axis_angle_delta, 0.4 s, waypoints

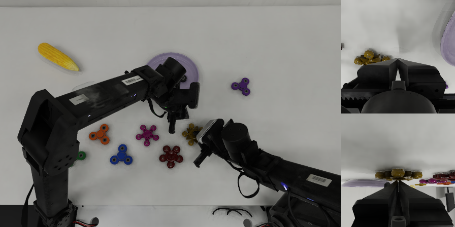R 235 -79 22, 54 60 -60, -74 67 0, 0. L 294 -48 25, -7 -49 -87, 99 -12 0, 0. Camera 4 -6 700, 41 1 -91, 0 -100 -1

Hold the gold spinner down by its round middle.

left position: 1.0 0.6 2.3; rotation: 0.48 0.57 -0.66 1.4
